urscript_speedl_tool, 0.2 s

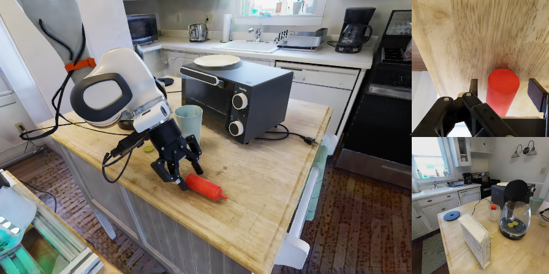R -52 376 375, 44 85 -30, 56 0 83, 63. Camera 399, -2 55 83, 100 4 0

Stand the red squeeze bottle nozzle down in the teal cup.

speedl(in_tool([0.000, -0.003, -0.005, -0.02, -0.01, -0.05]), a=5)
rq_move(187)
